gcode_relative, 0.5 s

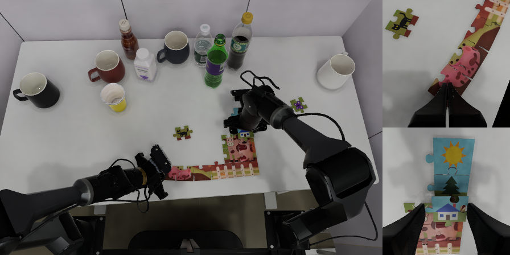R 293 -191 33, 0 -3 -100, 7 -100 3, 59. L 164 62 14, 27 -45 -85, -85 -53 1, 0. Camera -3 -2 848, 35 -3 -94, -2 -100 2

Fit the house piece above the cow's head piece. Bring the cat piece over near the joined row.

T1 G91 G1 X14.4 Y27.3 Z-3.8 A0.0 B0.0 C0.0 S48.5
T2 G91 G1 X0.1 Y0.0 Z0.0 A0.0 B-0.1 C-0.2 S0.0
